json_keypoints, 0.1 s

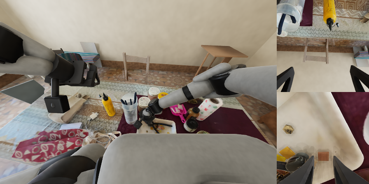R 357 3 29, 1 0 -100, 68 73 1, 29. L 314 254 443, 55 -5 -84, 5 100 -3, 89. Base. Camera 63 59 649, 69 0 -72, 1 -100 0
{"right": {"points": [356.0, 3.0, 149.3, 340.0, -14.7, 29.2, 373.5, 21.5, 29.5]}, "left": {"points": [248.3, 259.8, 542.9, 316.8, 308.2, 441.1, 310.9, 199.1, 444.0]}, "base": [0.0, 0.0, 0.000]}

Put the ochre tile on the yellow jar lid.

{"right": {"points": [356.3, 3.6, 144.0, 339.9, -14.4, 23.8, 373.9, 22.4, 24.2]}, "left": {"points": [248.2, 259.8, 542.8, 316.7, 308.2, 441.0, 311.0, 199.1, 444.0]}, "base": [-0.1, 0.0, 0.000]}
